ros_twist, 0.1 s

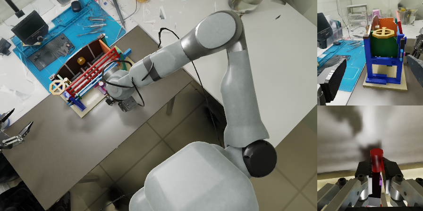R 470 32 25, 27 19 -94, -20 97 14, 15. L 524 329 212, 40 -90 -17, -91 -41 0, 80. Camera 98 34 1074, 22 -14 -96, -55 -84 0

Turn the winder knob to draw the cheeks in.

right_twist: {linear: {x: -0.005, y: 0.034, z: 0.017}, angular: {x: 0.00, y: 0.00, z: 0.00}}
right_gripper: {position: 0.000}
left_twist: {linear: {x: 0.000, y: 0.000, z: 0.000}, angular: {x: 0.00, y: 0.00, z: 0.00}}
left_gripper: {position: 0.081}
